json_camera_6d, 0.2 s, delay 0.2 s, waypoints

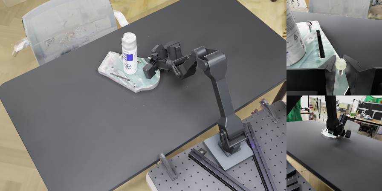R 19 -167 1591, -72 -23 66, 61 -65 45, 8. Camera 1261, 0 -56 -83
{"arm": {"position": [0.019, -0.167, 1.591], "rotation": [-0.325, -0.723, -0.610, 0.614, -0.651, 0.445], "gripper": 0.008}}

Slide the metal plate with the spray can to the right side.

{"arm": {"position": [0.044, -0.180, 1.600], "rotation": [-0.316, -0.732, -0.604, 0.642, -0.634, 0.432], "gripper": 0.000}}
